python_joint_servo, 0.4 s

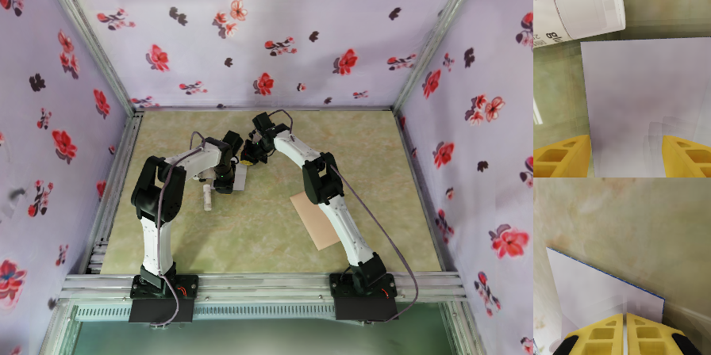R joints 31 156 136 -46 -33 40, 470 79 12, 2 65 -76, -3 -76 -65, 0. L joints -27 116 81 -50 -3 -114, 354 133 36, 11 1 -99, 99 -5 11, 43. Camera -175 -1 960, 51 -1 -86, -1 -100 0
right.servo_j([0.540, 2.717, 2.379, -0.801, -0.581, 0.696])
right.gripper.move(0.000)
left.servo_j([-0.465, 2.017, 1.418, -0.877, -0.050, -1.987])
left.gripper.move(0.043)

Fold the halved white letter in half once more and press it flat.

right.servo_j([0.544, 2.716, 2.375, -0.812, -0.574, 0.709])
left.servo_j([-0.476, 1.839, 1.271, -0.584, -0.188, -1.972])
left.gripper.move(0.044)
